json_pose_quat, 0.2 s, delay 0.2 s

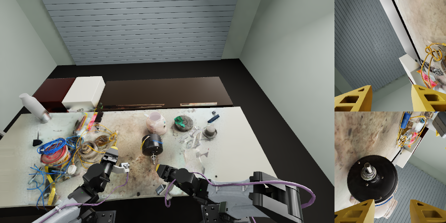R 188 -19 125, 62 70 -34, -14 53 84, 31. L 272 216 162, 97 -11 -21, -14 45 -88, 36. Camera -88 -46 847, 67 -2 -75, -5 -100 -1
{"right": {"position": [0.188, -0.019, 0.125], "rotation": [0.324, 0.101, 0.813, 0.474], "gripper": 0.031}, "left": {"position": [0.272, 0.216, 0.162], "rotation": [0.513, -0.377, 0.681, -0.362], "gripper": 0.036}}

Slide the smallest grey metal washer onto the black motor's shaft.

{"right": {"position": [0.184, -0.020, 0.128], "rotation": [0.322, 0.100, 0.810, 0.479], "gripper": 0.032}, "left": {"gripper": 0.037}}
